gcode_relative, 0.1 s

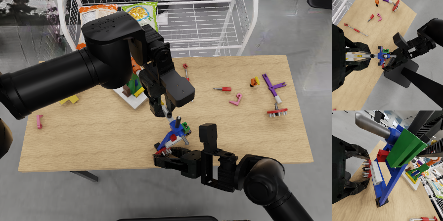R 344 21 31, 38 72 -59, 40 -70 -59, 66. L 430 0 178, -22 -12 -97, -52 86 1, 14. Camera 157 10 846, 38 -2 -92, -3 -100 0

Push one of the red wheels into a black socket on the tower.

T1 G91 G1 X1.0 Y-1.0 Z-0.2 A-0.1 B0.0 C-0.4 S89.8
T2 G91 G1 X0.0 Y0.0 Z0.0 A0.0 B0.0 C0.0 S0.0
